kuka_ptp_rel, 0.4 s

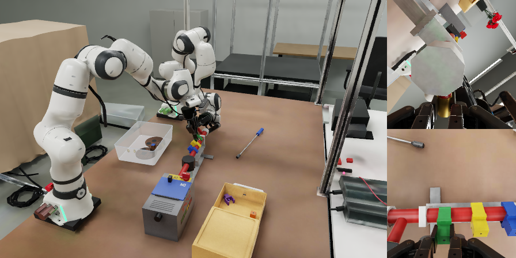R joints 68 25 -4 -107 -15 137 71, 316 49 157, 25 2 -97, 6 -100 0, 22. L joints -47 31 21 -149 -116 74 35, 291 120 173, -6 -99 13, 76 4 65, 21. Camera 767 -1175 890, -31 83 -47, 94 35 0

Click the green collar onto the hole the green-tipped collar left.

R: PTP_REL {A1 -0.15, A2 0.50, A3 -0.12, A4 0.20, A5 0.06, A6 0.34, A7 -0.24}
R: GRIP(0.1)
L: GRIP(0.4)
